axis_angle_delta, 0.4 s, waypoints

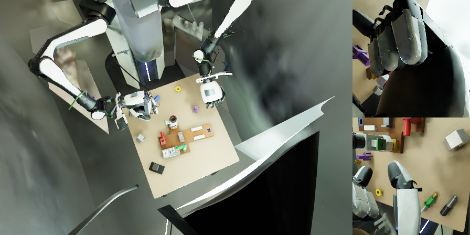R 359 -86 137, 11 51 -86, 11 -86 -50, 25, tips 43 99 65, 46 48 71, 22 75 5, 35 74 -9, 46 75 -28. L 355 219 36, -5 -26 -96, 98 -18 0, 26, tips 39 -100 72, 39 -48 73, 22 -73 14, 36 -74 -2, 51 -73 -16. Camera 766 -135 1452, -26 10 -96, 37 93 0

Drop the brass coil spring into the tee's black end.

right position: 0.0 0.0 0.0; gripper: 3.0; thumb: 0.0 -0.1 0.0; index: 0.0 0.0 0.0
left position: -0.2 0.8 -1.8; rotation: 0.76 0.45 -0.47 2.4; gripper: 3.1; thumb: 0.0 0.0 0.0; index: 0.0 0.0 0.0
